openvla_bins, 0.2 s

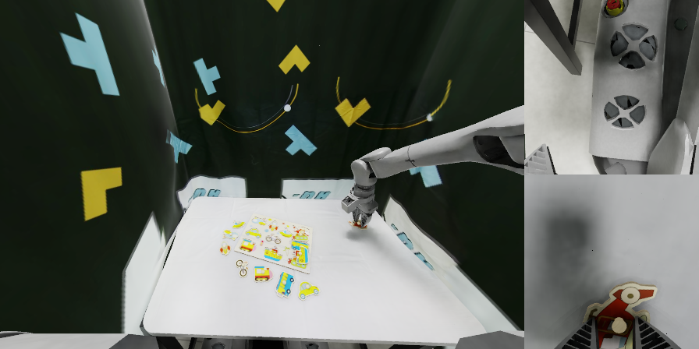R 465 226 764, 28 77 57, -35 -47 81, 29. L -199 645 378, 0 72 70, 99 -9 9, 119. Base. Camera 598, 1 -86 -51

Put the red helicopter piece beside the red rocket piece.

128 128 128 129 128 128 63 128 128 128 128 128 128 254 128 128 128
